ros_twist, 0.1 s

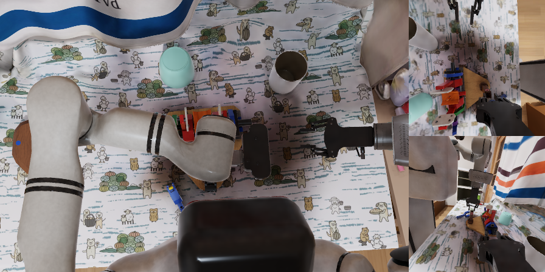R 256 -213 148, 11 92 -37, 98 -5 17, 31. L 191 10 127, -4 1 -100, -100 4 4, 30. Camera 109 28 964, 20 -1 -98, -7 -100 0

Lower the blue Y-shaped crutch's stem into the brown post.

right_twist: {linear: {x: 0.000, y: 0.000, z: 0.000}, angular: {x: 0.00, y: 0.00, z: 0.00}}
right_gripper: {position: 0.030}
left_twist: {linear: {x: -0.002, y: 0.090, z: -0.005}, angular: {x: -0.11, y: 0.32, z: -1.06}}
left_gripper: {position: 0.030}
